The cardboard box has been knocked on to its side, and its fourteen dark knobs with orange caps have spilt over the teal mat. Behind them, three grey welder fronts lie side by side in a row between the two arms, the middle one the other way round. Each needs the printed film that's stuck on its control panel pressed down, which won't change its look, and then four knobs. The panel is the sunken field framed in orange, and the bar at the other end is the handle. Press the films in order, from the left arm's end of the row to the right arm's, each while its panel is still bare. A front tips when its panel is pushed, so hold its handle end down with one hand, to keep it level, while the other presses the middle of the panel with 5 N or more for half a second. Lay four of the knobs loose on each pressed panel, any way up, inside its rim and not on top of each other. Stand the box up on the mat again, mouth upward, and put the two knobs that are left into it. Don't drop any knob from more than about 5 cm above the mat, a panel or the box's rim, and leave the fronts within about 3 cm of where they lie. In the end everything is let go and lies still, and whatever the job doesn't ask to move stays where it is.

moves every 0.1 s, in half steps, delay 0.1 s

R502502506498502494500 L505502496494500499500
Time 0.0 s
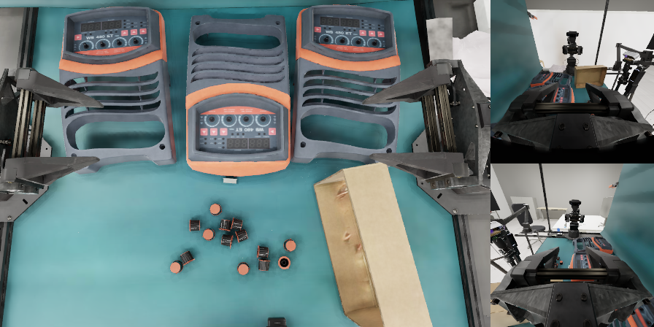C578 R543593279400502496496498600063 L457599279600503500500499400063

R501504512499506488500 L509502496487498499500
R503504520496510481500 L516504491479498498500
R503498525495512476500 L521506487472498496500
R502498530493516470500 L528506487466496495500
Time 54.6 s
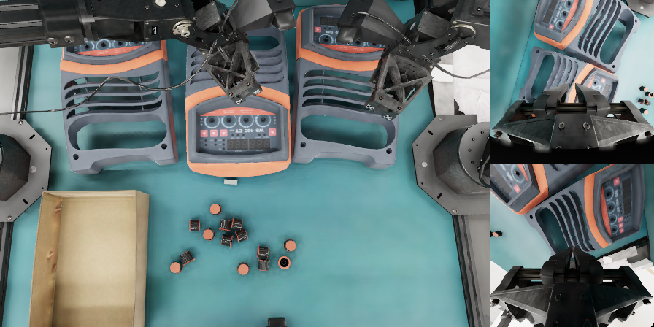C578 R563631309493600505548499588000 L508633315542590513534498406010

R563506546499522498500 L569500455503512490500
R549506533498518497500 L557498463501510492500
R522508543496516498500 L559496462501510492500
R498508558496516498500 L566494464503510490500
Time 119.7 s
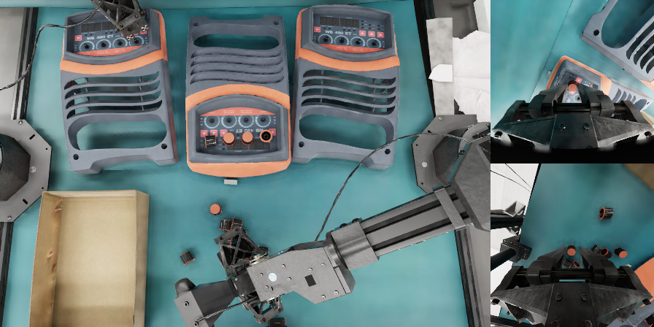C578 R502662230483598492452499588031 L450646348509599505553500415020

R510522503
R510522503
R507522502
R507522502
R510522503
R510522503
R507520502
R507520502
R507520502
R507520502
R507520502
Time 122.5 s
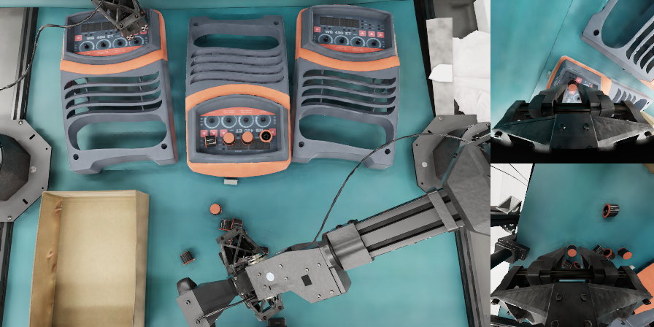C578 R503665231486599493452499588031 L450646348509599506553500415020

R501502502500500500477 L501498502500500500512
R501502502500500500488 L500500500500500500508
R501502502500500500489
R500500500500500500489
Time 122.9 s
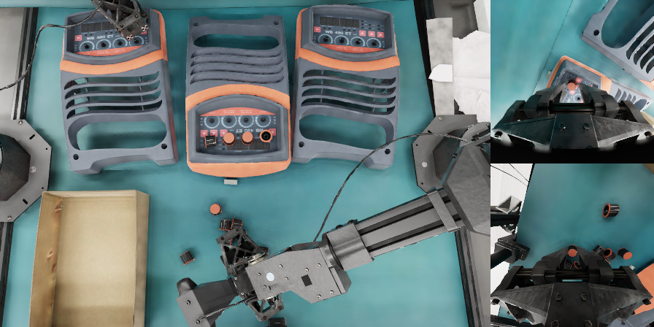C578 R503665231486599493452499588020 L450646348509599506553500415030

R501502502500500500489
R501476502 L500476500
R500450500 L500452500
R498406501500508503490 L504418492502490499500
R490364497498516507490 L507398482502480499500
R495370516498522507490 L510426456502480499500
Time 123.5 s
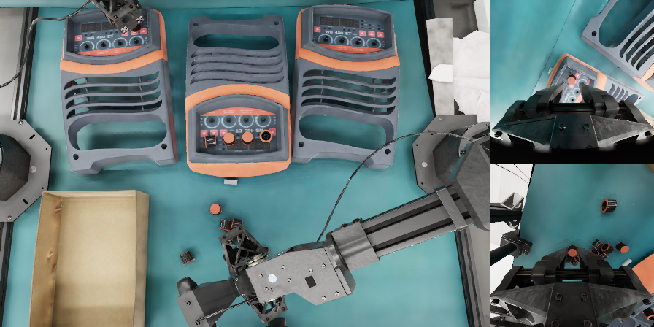C578 R505655231488599495455499589020 L449635347508600505559500419030

R504396536498524507490 L516460434502484499500
R509414553498524507490 L515486419502484499500
R503440545499518506490 L507502442498490501500
R509460556500516503490 L506504444498492501500
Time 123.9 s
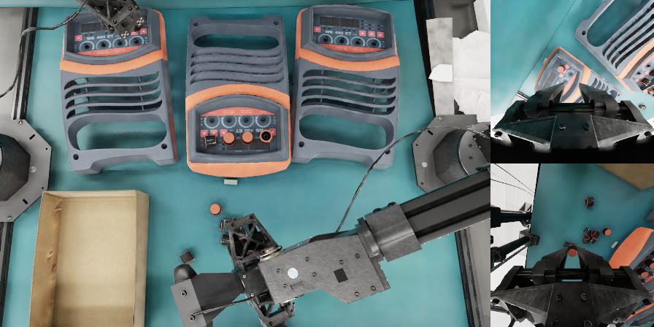C578 R506642237486599496466499594020 L452629335509599508567500425030

R518470569500516503490 L504506438500488503500
R520468582498520504490 L508504422501486502500
R514474567498518504490 L509506439501492502500
R516476565500518503490 L507506442500492500500
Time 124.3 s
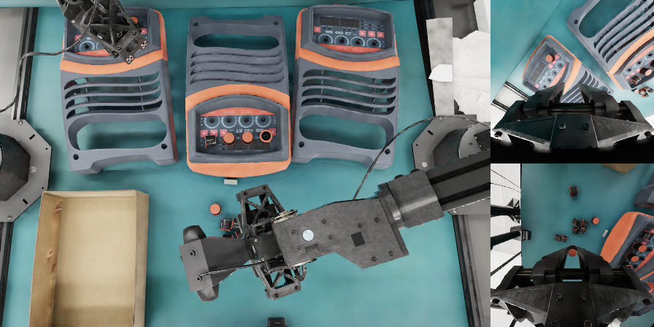C578 R510639249486599497475499597020 L453629323508599509573500432030

R519476570500518503490 L506506436500488503500
R524472579500520503490 L506506424500486503500
R514478567500516503490 L507508438500492503500
R516480565500516503490 L505508442500492503500
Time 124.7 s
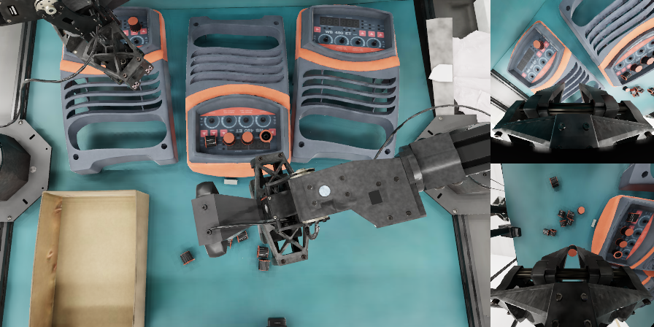C578 R514636260486599498483499599020 L455629313508599510578500437030

R521480569500516503490 L506508436500488503500
R524478579500518503490 L509508424501488504500
R517482564500516503490 L506508441501492504500
R517484564500516503490 L509510444501492504500
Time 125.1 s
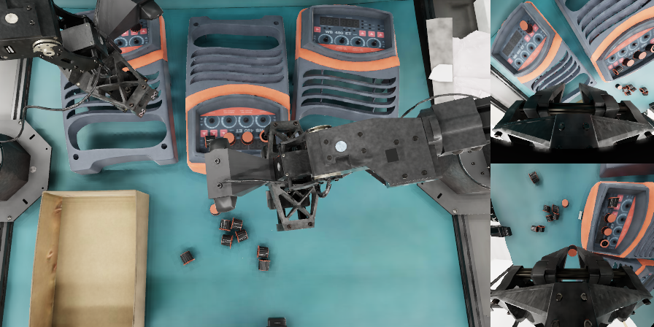C578 R517634271485599500493499600020 L456629301507599511583500444030

R524484569500516503490 L513508441501488504500
R525484581500518503490 L518510427501486504500
R518486566501514502490 L517510445501492504500
R519488563501514502490 L528508450501490504500
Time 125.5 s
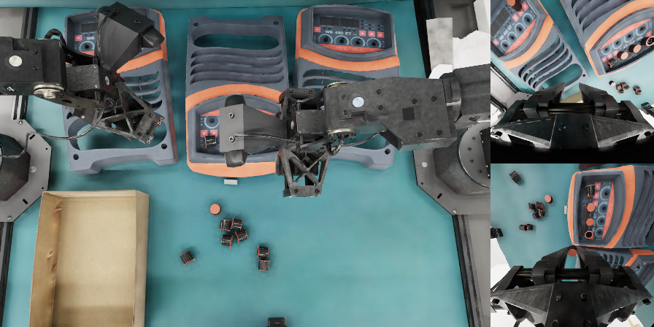C578 R521632283484599501501499600020 L458629290506599511587500451030

R524490567500516500490 L535508447501486504500
R527490582500520500490 L544508435502486503500
R521490566500516500490 L535508450502492503500
R522492563500514500490 L539508454502492503500
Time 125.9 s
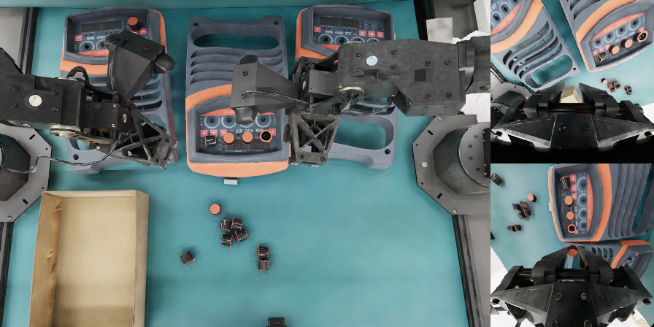C578 R525631294485599503510499599020 L464630281505599512591500459030

R524494567500514503490 L549510455502486503500
R527494582501518502490 L555510447502486503500
R521494566501516502490 L542508456501492502500
R520496565500516500490 L545508460501490502500
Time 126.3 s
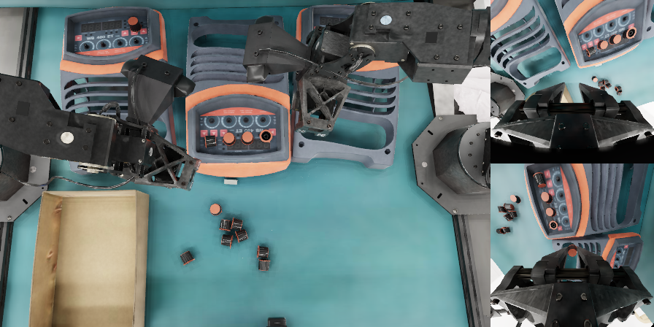C578 R529630306485599504519499598020 L473630272504599512594500467030

R522496568500516500490 L554510458502486503500
R527498582500520500490 L561512451502484503500
R522498563498516501490 L545510460502492503500
R522498561498514501490 L544524465501492502505
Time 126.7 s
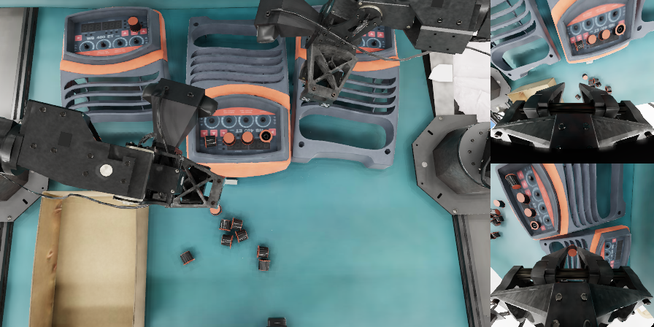C578 R533630317486599505528499596020 L481631266503599513597500475030

R522500568500514500490 L547538466501488502505
R525500581501518502490 L549548462502486503500
R517500564501516502490 L537538466501492502500
R516500565501516502490 L525544477
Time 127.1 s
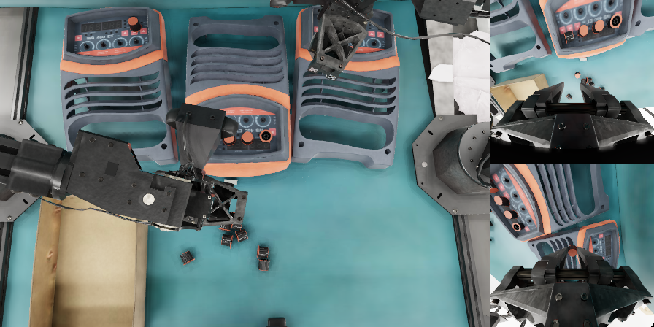C578 R538630328486599506535499593020 L488637260501599513598501482034

R516500573500516500490 L518556487
R519500587500518500490 L516568491
R518500569500516500490 L505556494
R514504559501514502490 L498544497
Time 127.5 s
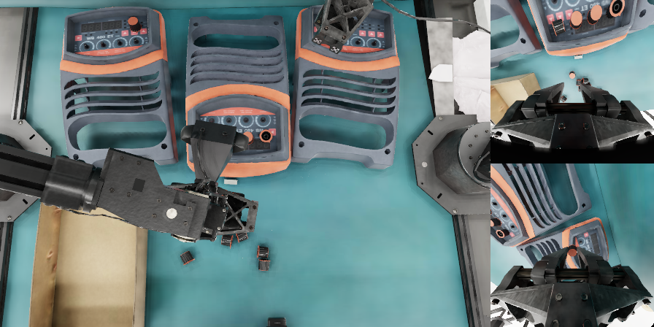C578 R542631340487599508544499590020 L491646258503599513598500482034

R512508553501512502490 L496536498
R510508555501512502490 L496534501
R511508552501512502490 L496530501
R508506544501510502490 L493526500
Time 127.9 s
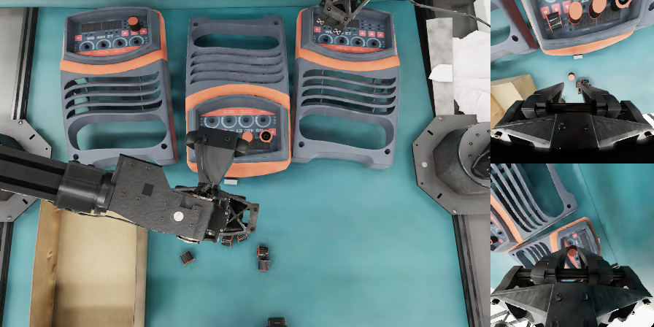C578 R544632347487599509549499587020 L491649258503599513598499482034

R504504532500506503490 L493524500504500505500
R501506522 L493518500
R499510516 L493514500
R499514513 L494514502
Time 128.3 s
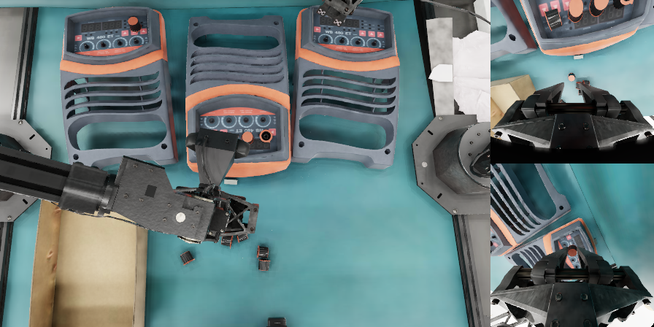C578 R545634350486599509550499586020 L491650258503599513598500483034

R501516512 L494514502
R504520509 L494514502
R506522508 L494514502
R505516506 L494512502
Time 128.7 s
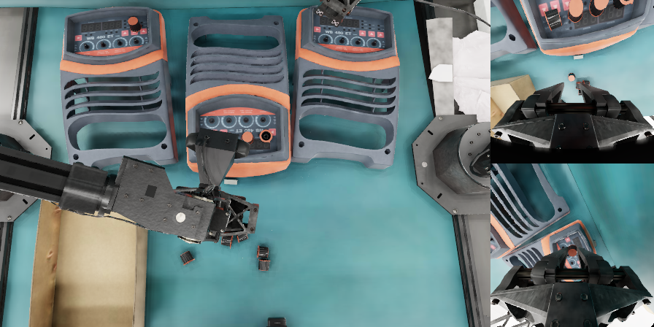C578 R544636351486599509550499586020 L491650258502599513598500483034

R505510506 L496508501
R504506505 L494506499
R504506505 L496504498
R504506505 L497504500
R504506505
R504506505
R502504503
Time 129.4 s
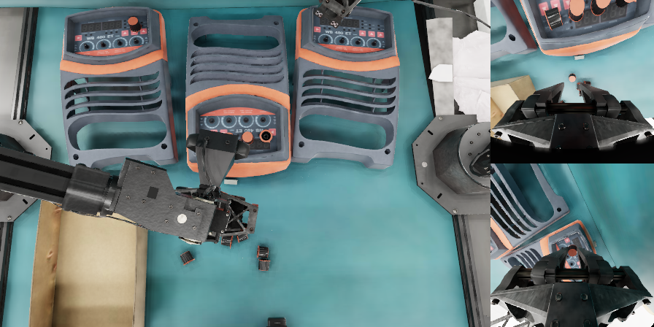C578 R545637351486599509551499586020 L491651258502599514598501482034

R501504502
hold
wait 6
R500512500 L501520502
R500522500 L501538502
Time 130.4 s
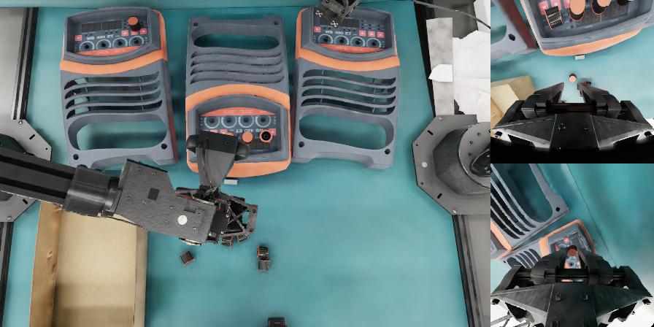C578 R545638351486599509551499586020 L490652258501599514598502482034

R500522500 L503536500
R500522500 L503532500
R500522500 L503528500
R500520500 L503526500
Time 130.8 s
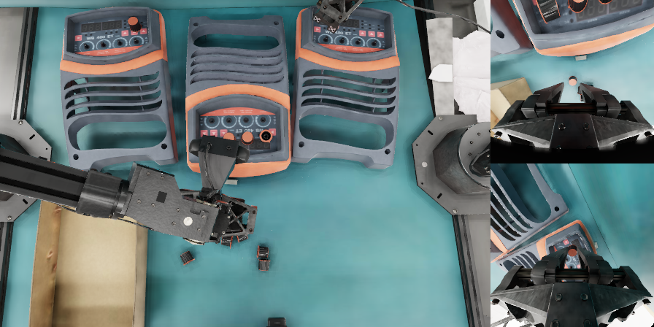C578 R545642351486599509551500586020 L490659258501599514598502482034

R500516500 L503520500
R500512500 L502516499
R500512500 L501514502
R500512500 L501516502
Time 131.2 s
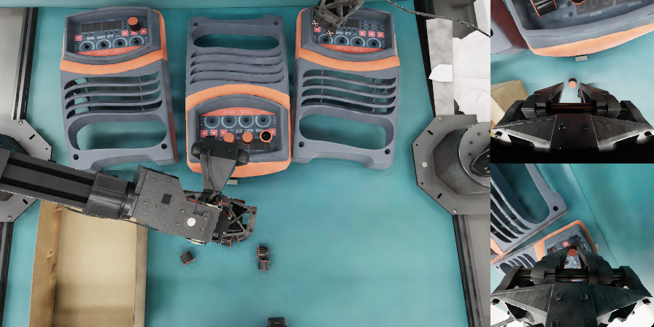C578 R545644351486599509551500586020 L490662258501599514598502482034

R500512500 L502516499
R500510500 L500514500
R500506500 L501506502
hold
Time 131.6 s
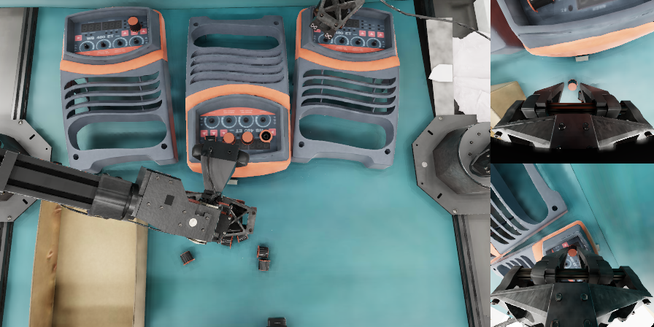C578 R545646351486599509551500586020 L490664258501599514598502482034

hold
hold
R500498500502500499514 L500500500500500500473
R500500500502500499512 L500500500500500500473
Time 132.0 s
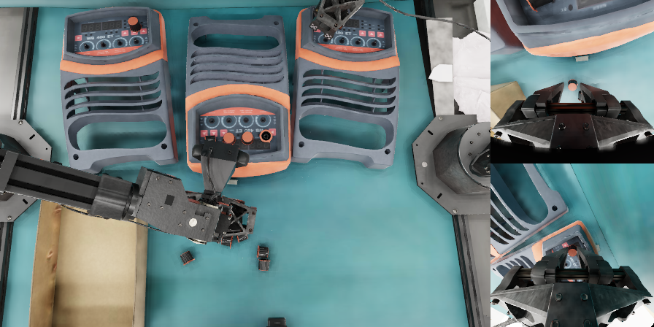C578 R545646352486599509551499586022 L490665258501599514598502482023

R500500500500500500509 L501500502500498500486
L501500502500498500489
L502500499500500500489
L502500499499500498489
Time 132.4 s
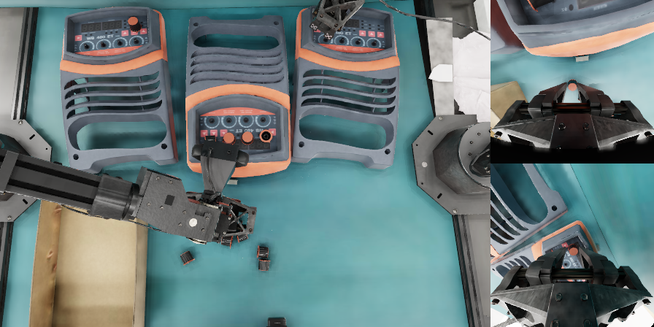C578 R545646352486599509551499586031 L490665258501599514598502483020

R502474499 L503476500
R502448499 L500454500
R497414500501486502500 L503412498499508498490
R493390500502474506500 L510374497499514496490
R487412482502470509500 L510368503498518494490
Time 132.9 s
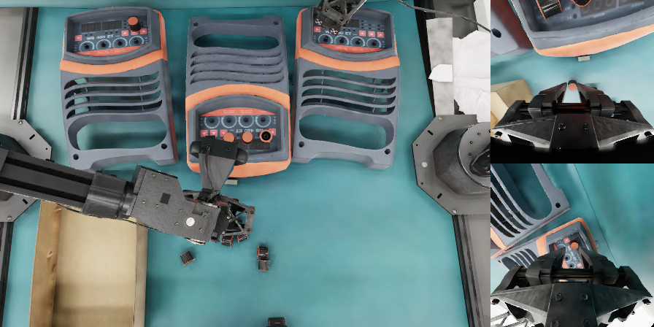C578 R545637350488599505544501590031 L489656259498599515598505479020

R484440465503472510500 L504382509498518494490
R479462451502470509500 L501392514498518494490
R476474436500468507500 L490416534498518494490
R477486428498468507500 L479434560497516492490
